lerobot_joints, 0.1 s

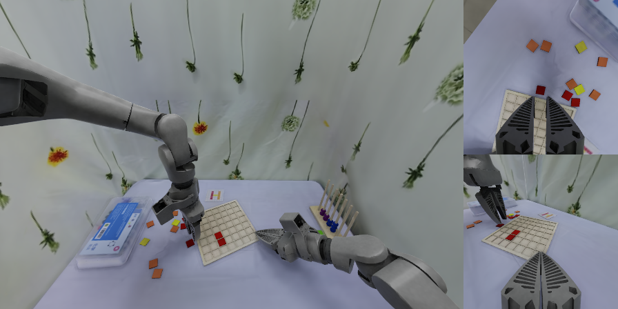R joints -101 -31 -1 -138 9 -43 31, 273 -70 21, 57 60 -57, 73 -69 1, 0. L joints -42 40 130 -111 57 -57 -22, 265 166 38, 2 0 -100, 76 65 2, 30. Base. Camera -118 25 590, 86 0 -50, 0 -100 -1
{"right_j1.pos": -100.5, "right_j2.pos": -31.5, "right_j3.pos": -0.6, "right_j4.pos": -138.3, "right_j5.pos": 9.4, "right_j6.pos": -42.9, "right_j7.pos": 31.0, "right_grip.pos": 0, "left_j1.pos": -42.0, "left_j2.pos": 40.1, "left_j3.pos": 130.4, "left_j4.pos": -110.9, "left_j5.pos": 57.4, "left_j6.pos": -57.3, "left_j7.pos": -22.4, "left_grip.pos": 25, "forward.pos": 0.0, "left.pos": 0.0, "turn_left.pos": 0.0}

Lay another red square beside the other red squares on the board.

{"right_j1.pos": -100.5, "right_j2.pos": -31.5, "right_j3.pos": -0.6, "right_j4.pos": -138.3, "right_j5.pos": 9.4, "right_j6.pos": -42.9, "right_j7.pos": 31.0, "right_grip.pos": 0, "left_j1.pos": -40.7, "left_j2.pos": 42.4, "left_j3.pos": 129.2, "left_j4.pos": -114.0, "left_j5.pos": 72.1, "left_j6.pos": -60.7, "left_j7.pos": -12.2, "left_grip.pos": 26, "forward.pos": 0.0, "left.pos": 0.1, "turn_left.pos": 0.0}
